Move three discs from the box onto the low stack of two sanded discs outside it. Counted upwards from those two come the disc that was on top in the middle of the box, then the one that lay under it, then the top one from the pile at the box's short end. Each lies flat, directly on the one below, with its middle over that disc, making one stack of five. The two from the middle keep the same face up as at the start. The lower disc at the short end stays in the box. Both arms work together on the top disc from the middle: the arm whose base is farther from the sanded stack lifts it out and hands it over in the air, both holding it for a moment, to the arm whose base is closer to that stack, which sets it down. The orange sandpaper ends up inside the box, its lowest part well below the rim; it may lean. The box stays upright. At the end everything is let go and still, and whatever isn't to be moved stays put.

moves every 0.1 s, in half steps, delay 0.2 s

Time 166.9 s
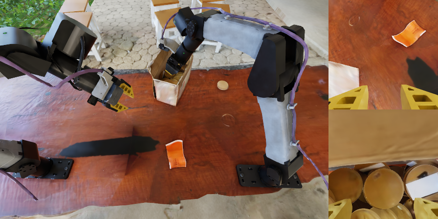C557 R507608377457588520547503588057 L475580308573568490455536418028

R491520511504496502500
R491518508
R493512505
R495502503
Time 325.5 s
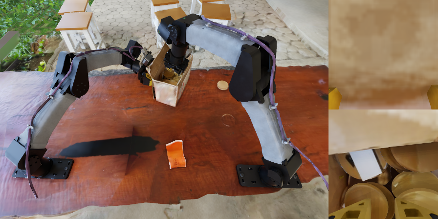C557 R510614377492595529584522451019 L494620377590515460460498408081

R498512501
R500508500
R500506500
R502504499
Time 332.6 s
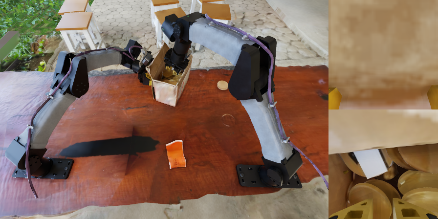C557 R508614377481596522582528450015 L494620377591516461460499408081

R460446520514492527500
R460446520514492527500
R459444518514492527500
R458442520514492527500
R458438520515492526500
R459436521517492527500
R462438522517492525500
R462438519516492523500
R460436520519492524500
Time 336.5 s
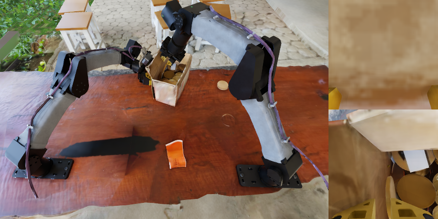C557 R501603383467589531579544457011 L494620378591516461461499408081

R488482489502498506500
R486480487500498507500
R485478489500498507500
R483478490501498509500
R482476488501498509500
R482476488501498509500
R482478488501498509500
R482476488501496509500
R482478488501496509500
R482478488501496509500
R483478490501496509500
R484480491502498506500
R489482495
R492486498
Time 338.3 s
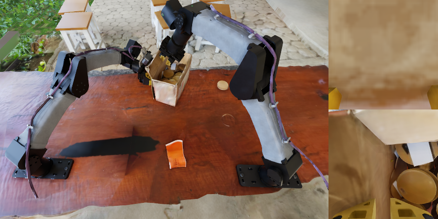C557 R500602382464588530577546456010 L494620378591516461460499408081

R530522498499506481506
R543536499497510475506
R552544498496512469507
R558550496496512466500
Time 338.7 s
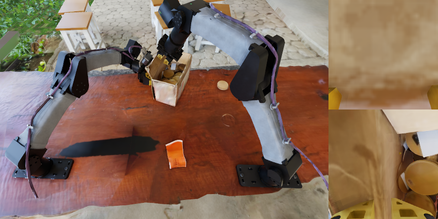C557 R497599380463587532578548459014 L494620377591515461460499408081

R564556494494512463500
R568562492490514461500
R571568494490514458500
R575572492488516457500
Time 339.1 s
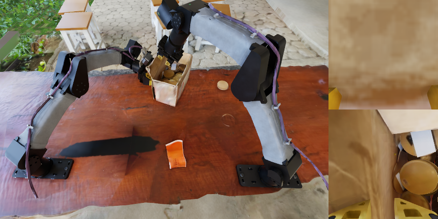C557 R499600379468589534579545459018 L494620377591515460460499408081

R578574493486516459500
R579578491484514460500
R582580492484514460500
R580578493484514463500
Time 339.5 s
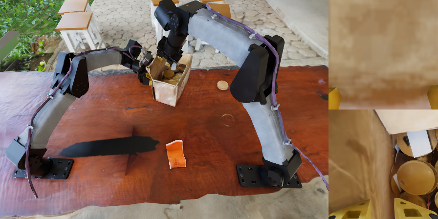C557 R499600378473589536581542458018 L494620377591515460460499408081

R578576493484512463500
R580582493483512461500
R580582493483512461500
R580582493483512461500
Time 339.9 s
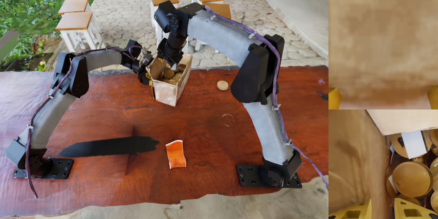C557 R500602378475590536581540458019 L494620377591515460460499408081

R580582493483512461500
R580582493481512462500
R580582493481512462500
R580582493481512462500
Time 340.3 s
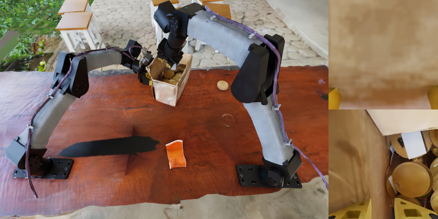C557 R500602378475590537581540458019 L494620377591515460460499408081

R578580493482512464500
R578580493482512464500
R576580494482512464500
R571570494484512467500
R563554503488510472500
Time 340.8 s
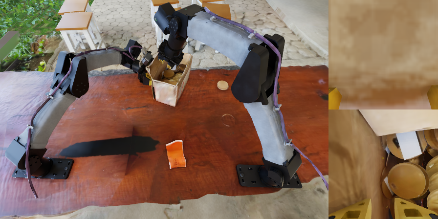C557 R501604377478591535582537457019 L494620377591515460460499408081

R552550501489508476500
R542540500490506482500
R530518501495504489500
R514500500
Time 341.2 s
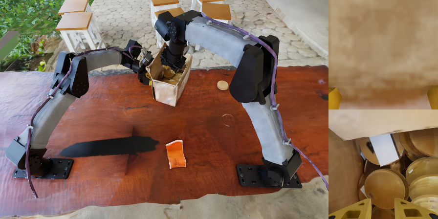C557 R506611376488594531584526453019 L494620377591515460460499408081

R502494499
R496494498
R494494499
R494492499
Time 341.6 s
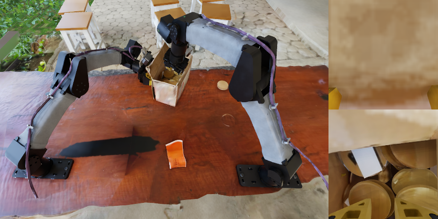C557 R510612377493595530584522451019 L494620377591515460460499408081

R494492499
R494494499
R494494499
R496494501
R496494501
R497494499
R497494499
R497498499
R497500499
R497504499
R497506499
R497508499
R496508501
R495506503
R495508503
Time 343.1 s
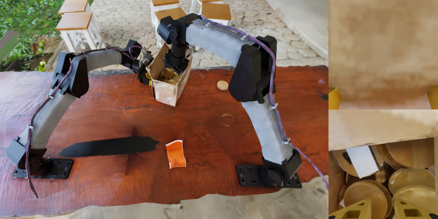C557 R510614376493595529585521451019 L494620377591515460460499408081

R496506501
R496508501
R496508501
R493508500
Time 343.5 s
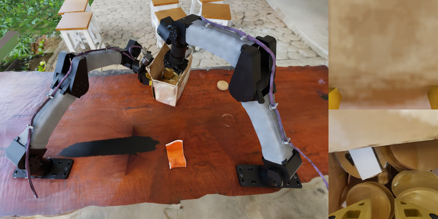C557 R510614377492595530584522451019 L494620377591515460460499408081

R493510500
R491510501
R491510501
R491510501
R491510501
R491510501
R491510501
R491510501
R492508503
R494508502
R497506502
R498504501
R501504502
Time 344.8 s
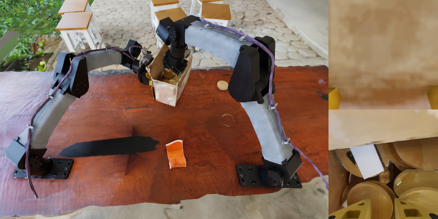C557 R509615377492595530585522452019 L494620377591515460460499408081

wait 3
R500502500
R500502500501500502500
R498502501
R498504501
R499502498
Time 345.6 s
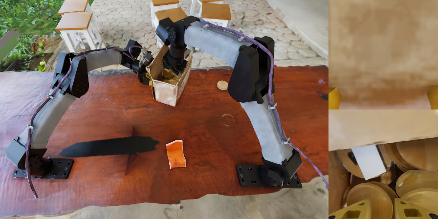C557 R508615377491595531584523451019 L494620377591515460460499408081

R497502499
R497502499
R494502499
R493500500501500502500
R493500500
R491500501502498503500
R489500502
R488500504
R487498502
R487498502
R487498502
R487496502505498504500
R487494502505498504500
R487494502
R486492505505498504500
R486490505505498504500
R486488505505498504500
R485486503505498504500
R485484506506498505500
R485482506506498505500
R483480504506498505500
R483478504506498505500
R483476504507498507500
R482476505507498507500
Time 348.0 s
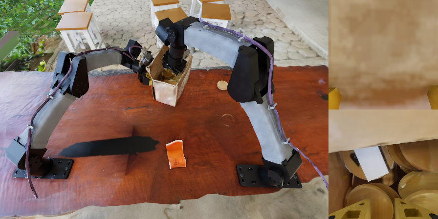C557 R508615378491595531584524451019 L494620377591515460460499408081

R482474505507498507500
R482470505507498507500
R482470505507498507500
R482468505508498509500
R480466506508498509500
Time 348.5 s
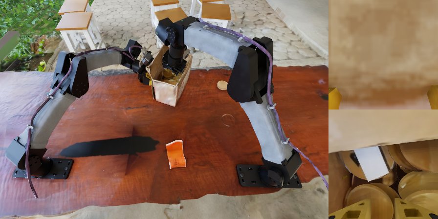C557 R508615378492595531584523451019 L494620377591515460460499408081

R480464506508498509500
R480462506508498509500
R480462506510498510500
R478462508510498510500
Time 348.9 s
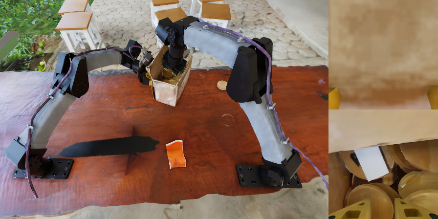C557 R508615378492595531584523451019 L494620377591515460460499408081

R478462508510498510500
R477460506511496512500
R476458507511496512500
R476458507511496512500
R476456507511496512500
R475456505509496513500
R473454507510496515500
R473454507510496515500
R473456507510496515500
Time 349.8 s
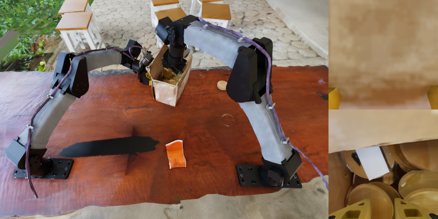C557 R508614378492595531584523451019 L494620377591516460460499408081

R473456507510496515500
R473456507510496515500
R473456507510496515500
R473456507510496515500
R476456507511496512500
R476458507511496512500
R477460506510498510500
R482468505507498510500 L504500495
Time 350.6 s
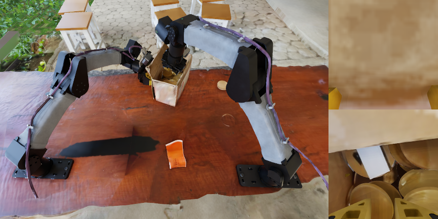C557 R507613378491594532584524452019 L494620378591516461461499408081

R486472505506498508500 L505500494
R489480502505498507500 L506498491
R491486501503498505500 L508498490
R491486501503498505500 L508500490
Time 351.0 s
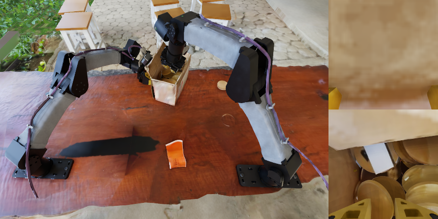C557 R506611379489594534584527453019 L493620378591516462461499408081

R493486500503498505500 L508498490
R493488500503498505500 L506500491
R494492502 L506500491
R498504501 L506498491
R508524494494502495500 L506500491
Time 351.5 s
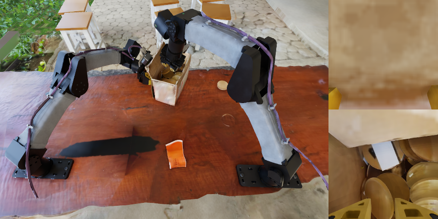C557 R504607379485592536583531454019 L493620378591516462461499408081

R520534491489502491500 L504498492
R525536487488502489500 L504498492
R524536489488502489500 L504498492
R524534489488502489500 L504498492
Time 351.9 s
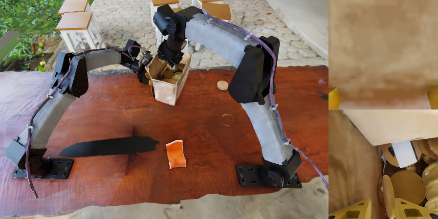C557 R501604380481590540582537456019 L493620378591516462461500408081

R521532488489502491500 L504498492
R519532489487502492500 L504498492
R518530490488502494500 L504498492
R516528491488502494500 L504498492
R513528491489502495500 L504498492
R513526491488500496500 L504498492
R512526492489500498500 L504498492
R512524492489500498500 L504498492
R510524493489500498500 L503498493
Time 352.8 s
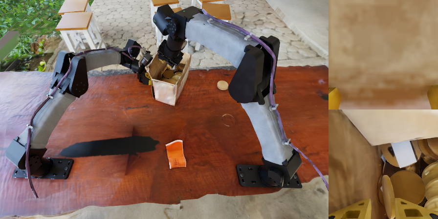C557 R501604380481590540582537456019 L493620378591516462461500408081

R509522492489500498500 L504498492
R507522493490500500500 L504498492
R505522494490500500500 L504498492
R505520494488500501500 L503498493
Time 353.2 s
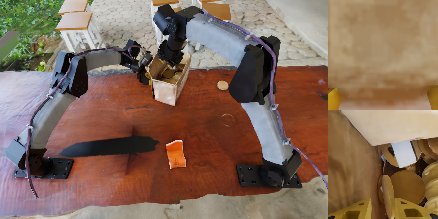C557 R502604381480590539582537456019 L493620378591516462461500408081

R504520495489500502500 L503498493
R503518493489498502500 L504498492
R503518493491498501500 L504498492
R503518493491498501500 L504498492
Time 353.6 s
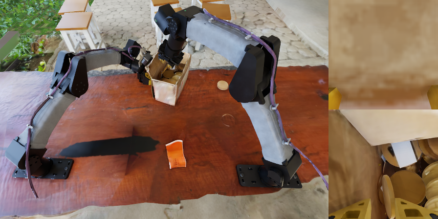C557 R502604381479590538581538456019 L493620378591516462461500408081

R503518493492500498500 L504498492
R503520493492500498500 L504498492
R503518493492500498500 L504498492
R504518495492500498500 L503498493
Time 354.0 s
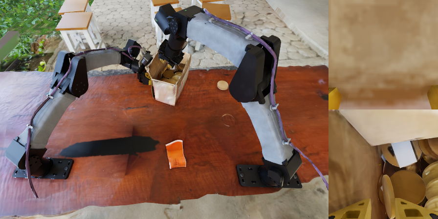C557 R502604381478590538581538456019 L493620378591516462461500408081

R503518493492500498500 L503498493
R503518493492500498500 L504498492
R503520493492500498495 L504498492
R504524492492498498495 L503498493
R504526492493498500500 L504498492
R504528492493498500500 L504498492
R503526493494498502500 L504498492
R501524494492498503500 L503498493
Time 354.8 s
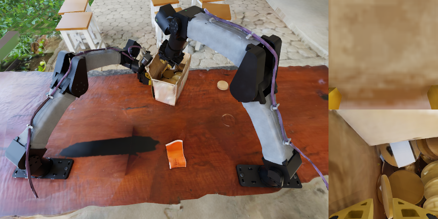C557 R502605380478590538581538456015 L493620378591516462461500408081

R501524494493496505500 L504498492
R499524496493496505500 L504498492
R499522496493496505500 L503498493
R496522498496494505500 L504498492
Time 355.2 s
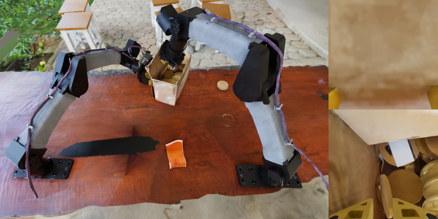C557 R502605380477590537581539456015 L493620378591516462461500408081

R496522498496494505500 L504498492
R496520498496494505500 L504498492
R494518499496494505500 L503498493
R494518499497492507500 L503498493
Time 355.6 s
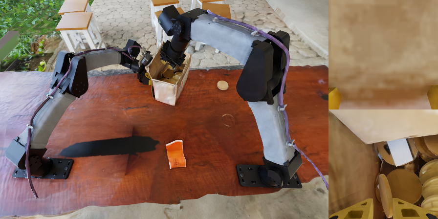C557 R503605380475589537580541456015 L493620378591516462461500408081

R493518500497492507500 L504498492
R493518500497492507500 L504498492
R491516501497492507500 L504498492
R491516501498492508500 L504498492
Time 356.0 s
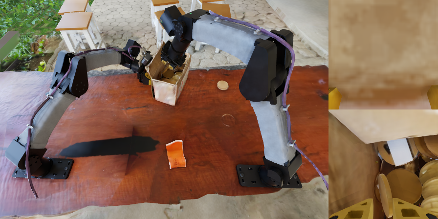C557 R503605379473589537580543457015 L493620378591516462461500408081

R491516501498492508500 L504498492
R489514502500492510500 L503498493
R489514502500492507500 L504498492
R487514502501492509500 L504498492
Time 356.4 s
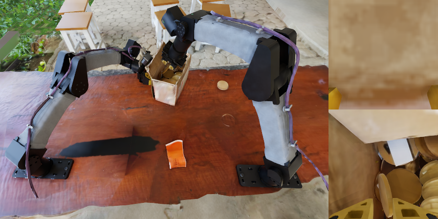C557 R503605379470588536579544458015 L493620378591516462461500408081

R487512502501492509495 L503498493
R487512502501492509495 L503498493
R485512503500492510500 L504498492
R483510504501492512500 L504498492
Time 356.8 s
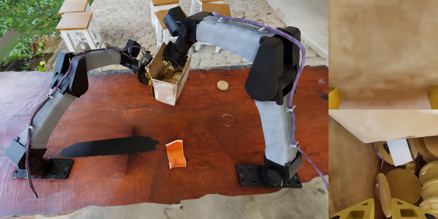C557 R504606379468587536578546458012 L493620378591516462461500408081

R482510505501492512500 L504498492
R482510505502490511500 L504498492
R482510505502490511500 L504498492
R482508505504490512500 L504498492
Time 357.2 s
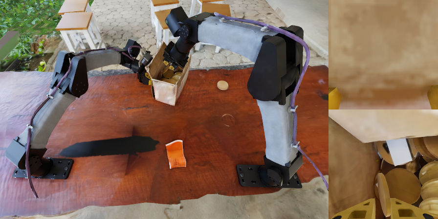C557 R504606379465587536577548459011 L493620378591516462461500408081

R482508505504492509500 L503498493
R482508505503492508500 L503498493
R482508505502494506500 L504498492
R482510505502494506500 L503498493
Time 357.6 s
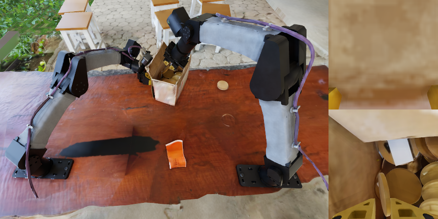C557 R504606379463586536577550460011 L493620378591516462461500408081

R482510505502494506500 L504498492
R482510505502494506500 L504498492
R482510505502494506500 L504498492
R482510505502494506500 L504498492
R480508506503492508500 L503498493
R480508506503492508500 L503498493
R480508506504492509500 L504498492
R478506508504492509500 L504498492
R478506508504490509500 L504498492
R478506508502490511500 L503498493
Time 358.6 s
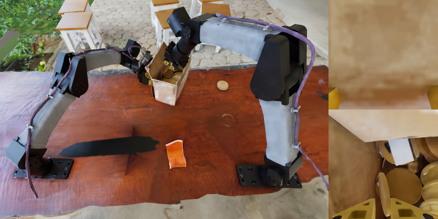C557 R504606379462585535577551460011 L493620378591516462461500408081

R477506509502490511500 L503498493
R477506509504490509500 L504498492
R477506509504492509500 L504498492
R477506509504492509500 L504498492
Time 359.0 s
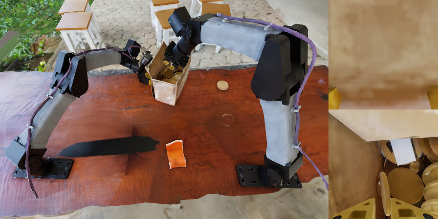C557 R503605379460585535576552461011 L493620378591516462461500408081

R478506508505492511500 L504498492
R481508508504490509500 L504498492
R485512506503492508500 L503498493
R491516504501492504500 L504498492
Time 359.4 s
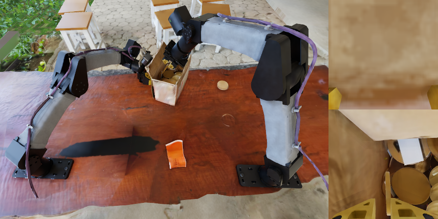C557 R502604380456583535575555463010 L493620378591516462461500408081

R497520502498494501500 L503498493
R503522501 L503498493
R507524500496498498500 L503498493
R508524502 L502498496
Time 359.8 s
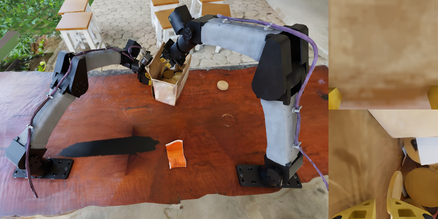C557 R499603381450579536573560468010 L493620378591516462461500408081

R506522501496498498500 L502498496
R506522501496498498500 L502498496
R506522501 L502498496
R506520501496500501500 L502498496
